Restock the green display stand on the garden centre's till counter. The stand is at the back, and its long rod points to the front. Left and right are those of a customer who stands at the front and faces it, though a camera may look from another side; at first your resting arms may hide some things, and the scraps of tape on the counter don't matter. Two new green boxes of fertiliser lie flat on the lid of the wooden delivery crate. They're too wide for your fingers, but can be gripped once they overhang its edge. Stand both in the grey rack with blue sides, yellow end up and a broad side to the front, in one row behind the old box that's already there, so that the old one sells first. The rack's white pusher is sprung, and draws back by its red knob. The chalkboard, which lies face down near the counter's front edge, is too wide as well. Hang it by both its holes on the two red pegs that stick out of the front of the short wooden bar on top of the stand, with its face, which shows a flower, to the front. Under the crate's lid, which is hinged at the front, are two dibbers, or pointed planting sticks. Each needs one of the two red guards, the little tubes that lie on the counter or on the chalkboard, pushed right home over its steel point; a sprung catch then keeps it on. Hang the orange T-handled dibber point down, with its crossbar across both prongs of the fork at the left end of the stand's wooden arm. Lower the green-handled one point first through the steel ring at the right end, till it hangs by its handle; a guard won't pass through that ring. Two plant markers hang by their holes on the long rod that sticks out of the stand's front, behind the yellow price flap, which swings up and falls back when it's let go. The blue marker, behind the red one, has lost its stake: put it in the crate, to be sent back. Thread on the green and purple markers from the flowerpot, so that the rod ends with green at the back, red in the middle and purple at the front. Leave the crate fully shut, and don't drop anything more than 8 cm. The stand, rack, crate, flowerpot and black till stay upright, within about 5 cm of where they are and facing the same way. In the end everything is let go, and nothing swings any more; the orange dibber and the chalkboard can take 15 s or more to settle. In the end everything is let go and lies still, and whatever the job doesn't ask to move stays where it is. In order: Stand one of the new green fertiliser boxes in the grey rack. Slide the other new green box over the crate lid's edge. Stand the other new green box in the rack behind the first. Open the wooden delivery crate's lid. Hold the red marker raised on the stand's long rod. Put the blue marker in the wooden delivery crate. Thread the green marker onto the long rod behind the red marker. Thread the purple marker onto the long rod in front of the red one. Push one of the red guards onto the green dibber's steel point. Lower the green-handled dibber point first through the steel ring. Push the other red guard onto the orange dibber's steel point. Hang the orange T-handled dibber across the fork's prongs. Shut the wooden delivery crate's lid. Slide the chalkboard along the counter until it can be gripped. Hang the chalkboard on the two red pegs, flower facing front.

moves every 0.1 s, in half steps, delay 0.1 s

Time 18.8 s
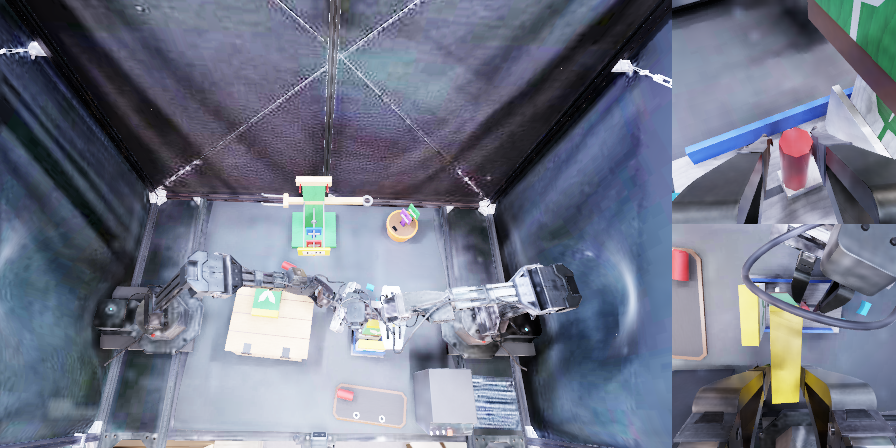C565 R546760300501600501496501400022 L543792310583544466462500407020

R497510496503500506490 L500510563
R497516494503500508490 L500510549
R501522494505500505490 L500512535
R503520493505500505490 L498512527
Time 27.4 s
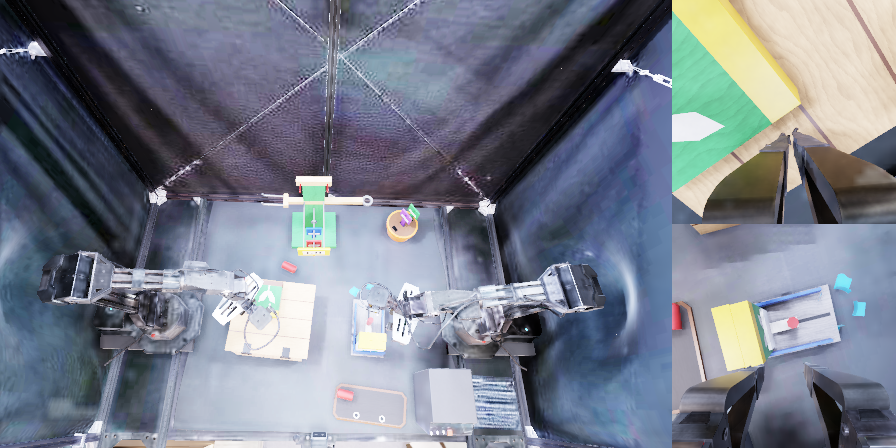C565 R547766305465594501464488408036 L451781314505600496438500422000

R454492538475550559506 L561502478
R452490538475550559500 L565500479
R450492541471550559505 L567500487
R450492541469548558500 L568498495
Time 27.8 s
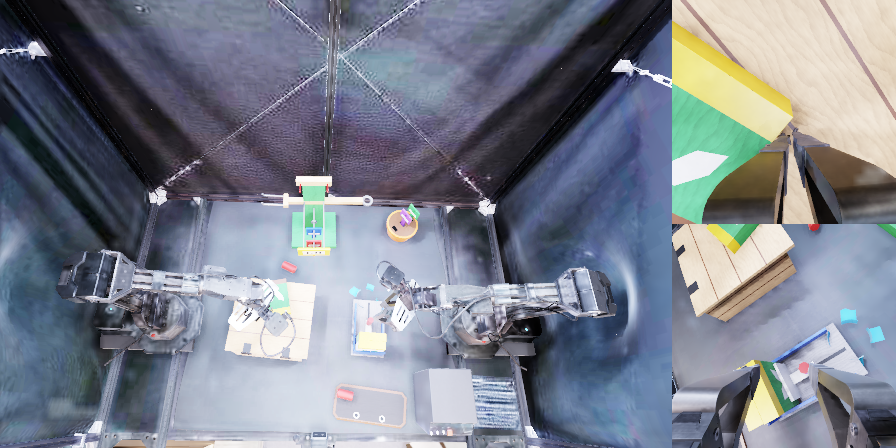C565 R539764311434575503447457427043 L462781310504600496437499422000

R446490543467544556505 L567498503
R445492546464542555500 L568496509
R443498546460540553505 L568496517
R443502546458536552500 L567496523
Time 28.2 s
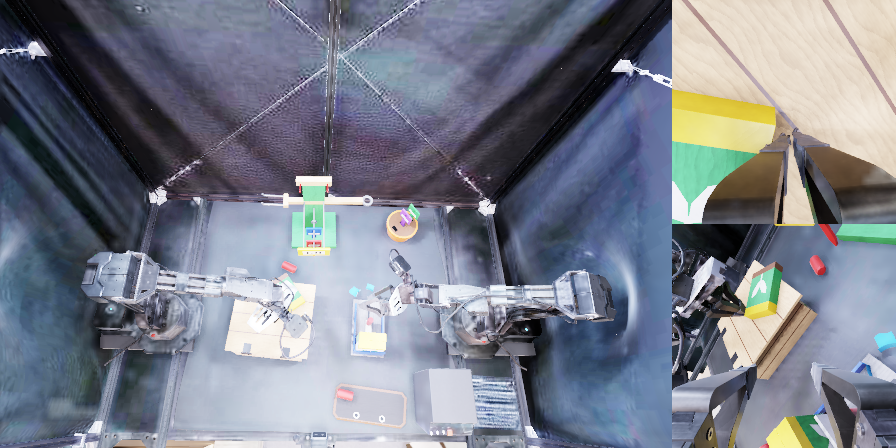C565 R529762319414550510451424458048 L475781310504600496437499422000

R443512536459526547505 L537478518
R442518532460522543500 L512458510
R445530523458518541505 L485456523500500498514
R446538517456514542500 L472460541499500496509
